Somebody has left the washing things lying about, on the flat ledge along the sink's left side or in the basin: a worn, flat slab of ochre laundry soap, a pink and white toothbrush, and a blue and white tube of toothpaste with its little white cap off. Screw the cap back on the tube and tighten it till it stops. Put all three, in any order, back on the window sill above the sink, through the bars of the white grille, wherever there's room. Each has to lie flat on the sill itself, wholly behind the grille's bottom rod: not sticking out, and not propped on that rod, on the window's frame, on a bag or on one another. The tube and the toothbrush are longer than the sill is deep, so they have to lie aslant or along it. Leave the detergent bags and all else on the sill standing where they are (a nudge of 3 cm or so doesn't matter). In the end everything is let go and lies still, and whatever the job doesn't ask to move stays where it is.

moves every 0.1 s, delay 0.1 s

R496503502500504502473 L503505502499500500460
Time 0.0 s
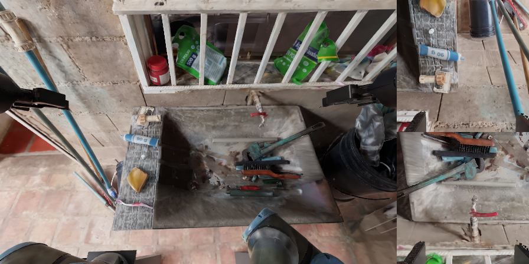C559 R588588325495588547400498492088 L411588318500588548400502497088

R492506503499507504473 L505511503497500500460
R482513507499517508473 L513526507493500500460
R475519511498524512490 L518536510491500500468
R463528516498535517500 L527550514487500500484
R458532518497540520500 L529555516486500500490
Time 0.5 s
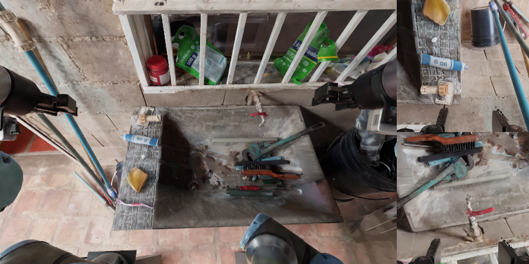C559 R580594328496588547404484521060 L417599322500592538400502497037

R452535519497544522500 L531560518484500500500
R452535520497545522500 L531560517485500500500
R452535520498545522500 L531560517485500500500
R453535520498545521500 L531560517485500500500
R459531517498539519500 L528559515486500500500
